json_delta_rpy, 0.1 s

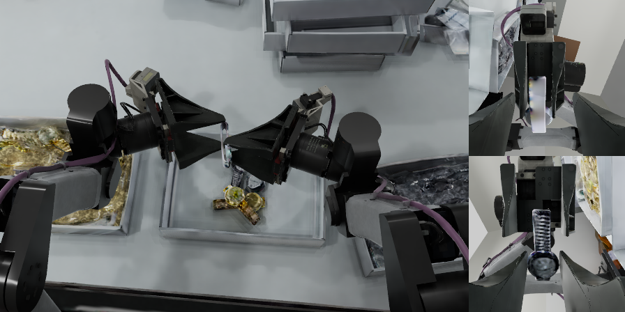R 332 23 162, 28 96 -7, -23 0 -97, 34. L 356 55 163, 45 -89 -10, 22 0 97, 61. Camera -2 -16 861, 42 5 -91, 11 -99 0

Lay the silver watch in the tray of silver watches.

{"right": {"position": {"x": 0.9, "y": -18.9, "z": -2.3}, "rotation": {"roll": -2.5, "pitch": 1.6, "yaw": -5.0}, "grip": 0.33}, "left": {"position": {"x": -4.9, "y": 0.4, "z": -3.4}, "rotation": {"roll": 2.4, "pitch": 4.9, "yaw": 3.1}}}
